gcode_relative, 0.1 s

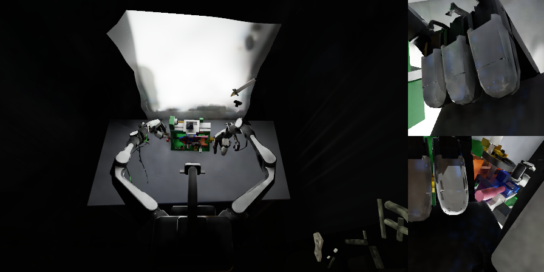R 396 -150 133, -76 61 -21, -50 -34 80, 89, tips 34 133 70, 39 17 79, 26 76 4, 40 74 -8, 53 73 -26. L 566 198 63, -9 -94 -32, 98 -4 -17, 14, tips 37 -93 69, 36 -52 70, 20 -73 12, 33 -72 -2, 47 -71 -16. Camera -172 -18 1301, 51 -3 -86, -1 -100 2

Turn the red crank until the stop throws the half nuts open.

T1 G91 G1 X0.0 Y0.0 Z0.0 A0.0 B0.0 C0.0 S93.6
T2 G91 G1 X-0.7 Y0.1 Z4.6 A0.0 B0.0 C0.0 S0.0
